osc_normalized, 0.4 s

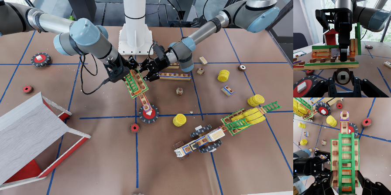R 427 -31 168, -10 41 -91, 33 -84 -42, 78. L 410 16 134, 34 -85 -41, -93 -35 -3, 51. Camera 803 5 700, -42 7 -90, 6 100 5

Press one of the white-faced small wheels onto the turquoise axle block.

[0.003, -0.005, -0.007, -0.006, -0.002, -0.003, -0.55, 0.000, 0.003, -0.007, 0.000, 0.000, 0.000, 0.05]
